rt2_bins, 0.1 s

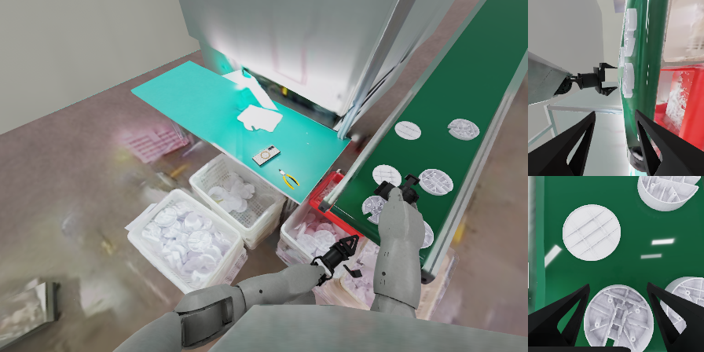R 519 -492 74, 43 -42 -80, -72 -70 -2, 89. L 343 -295 41, 59 -80 11, 9 -7 -99, 59. Base. Camera 159 62 816, 53 1 -85, 0 -100 -1

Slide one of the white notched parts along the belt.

0 128 127 125 127 128 127 3 128 127 125 128 127 128 86 128 128 128
